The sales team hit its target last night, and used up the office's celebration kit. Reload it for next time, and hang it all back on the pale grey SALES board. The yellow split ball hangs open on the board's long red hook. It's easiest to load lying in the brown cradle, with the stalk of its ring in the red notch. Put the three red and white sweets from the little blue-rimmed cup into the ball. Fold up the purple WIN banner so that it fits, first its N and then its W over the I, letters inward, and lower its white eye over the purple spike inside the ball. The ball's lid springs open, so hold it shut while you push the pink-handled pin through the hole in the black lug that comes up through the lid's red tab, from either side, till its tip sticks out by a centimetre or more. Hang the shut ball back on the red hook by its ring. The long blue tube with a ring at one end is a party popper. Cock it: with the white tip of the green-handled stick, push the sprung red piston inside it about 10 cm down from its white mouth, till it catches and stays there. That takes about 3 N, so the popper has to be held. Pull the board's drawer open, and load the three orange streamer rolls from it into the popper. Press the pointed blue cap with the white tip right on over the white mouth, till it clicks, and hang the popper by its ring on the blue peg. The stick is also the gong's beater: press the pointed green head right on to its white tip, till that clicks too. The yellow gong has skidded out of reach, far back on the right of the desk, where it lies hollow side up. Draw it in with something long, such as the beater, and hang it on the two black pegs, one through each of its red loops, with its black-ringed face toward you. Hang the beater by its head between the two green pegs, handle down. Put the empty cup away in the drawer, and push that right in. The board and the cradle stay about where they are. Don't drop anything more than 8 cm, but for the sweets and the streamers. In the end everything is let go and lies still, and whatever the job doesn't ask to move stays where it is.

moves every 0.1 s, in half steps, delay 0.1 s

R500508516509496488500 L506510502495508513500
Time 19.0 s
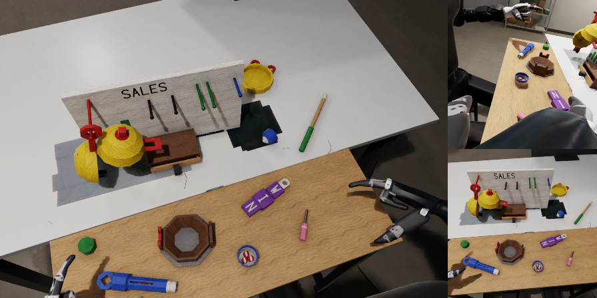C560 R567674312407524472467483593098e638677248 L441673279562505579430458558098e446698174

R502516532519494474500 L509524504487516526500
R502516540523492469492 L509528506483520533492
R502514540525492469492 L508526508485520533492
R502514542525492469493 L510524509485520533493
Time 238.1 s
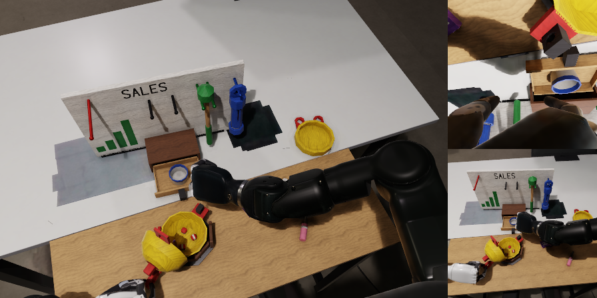C560 R491695339496586551400501491051e573636314 L459703283542554573587498451007e397655213

R548510473498522499500
R536518474496524501500
R540512481502534499500
R536520472500538500500
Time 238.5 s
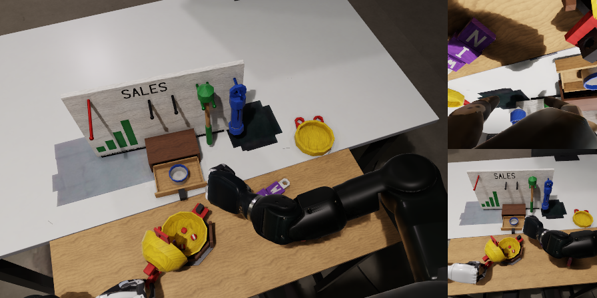C560 R501695337508583555401502511051e578646312 L459703283542554573587498451007e397655213

R532532465498536499500e489604462
R525536467499536502500e481594460
R523546475496526507500
R510528476496522499500
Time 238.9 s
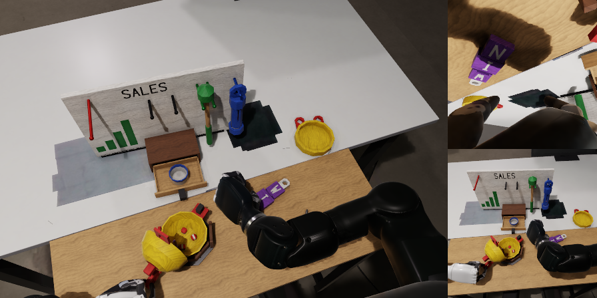C560 R508698333520581555406500535051e576663305 L459703283542554573587498451007e397655213

R508514484497516495500e454714319
R512508487502526492496e423728280
R537552470486540496500
R545580462478542498500
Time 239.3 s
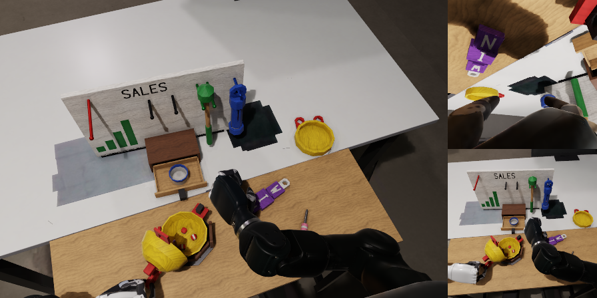C560 R507694335526576560410497543051e571684289 L459703283542554573587498451007e397655213

R514562460481520503500
R502526478493510502500
R510512494500516500500
R508514492500518500500
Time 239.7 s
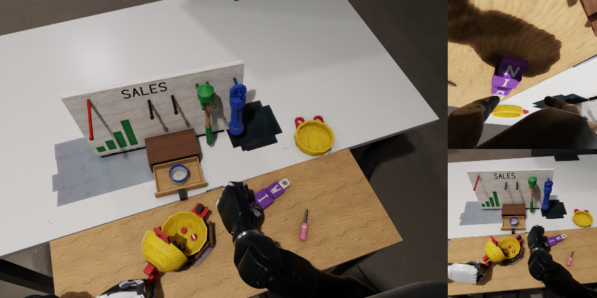C560 R512702330535579550418500557051e562697271 L459703283542554573587498451007e397655213

R507518487498516499500
R507516489498514499500
R504512493498508501500
R501508496
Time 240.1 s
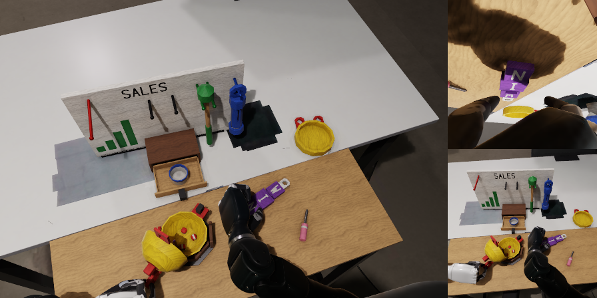C560 R513704329540579547424500565051e559699265 L459703283542554573587498451007e397655213

R502504499
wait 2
R502524499
R502548499
R505556497
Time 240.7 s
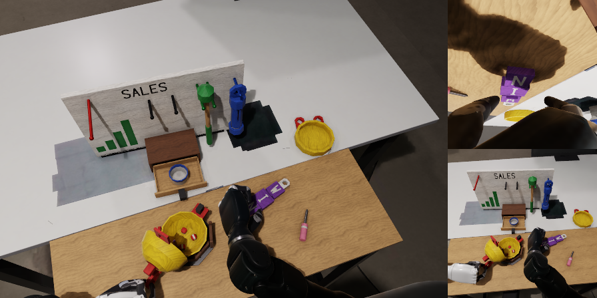C560 R513707329539580546425499566051e559700264 L459703283542554573587498451007e397655213

R507554498
R506532500499498496470
R505514497499498496470e501506488
R502502501501500498490e499504489
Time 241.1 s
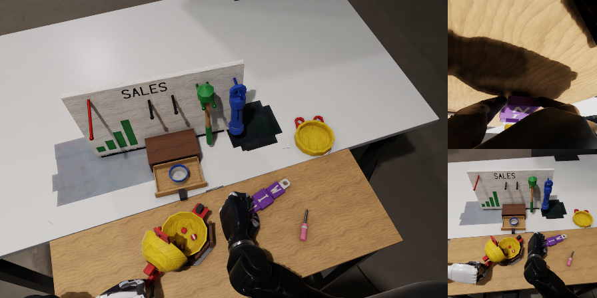C560 R514715328540580545425500566034e560701261 L459703283542554573587498451007e397655213

R501502498500500500490
R500500500500500500490
R502498501491492510490
R502494501482486520490
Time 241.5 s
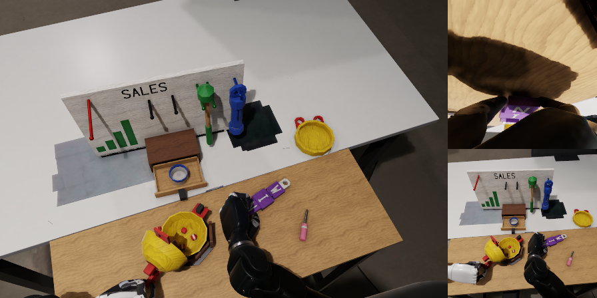C560 R513715328539580545424500565034e561701260 L459703283542554573587498451007e397655213

R509492504481486524490
R515492506481486524490
R515492506480488522490e550490538
R516490508478490521490e555484550
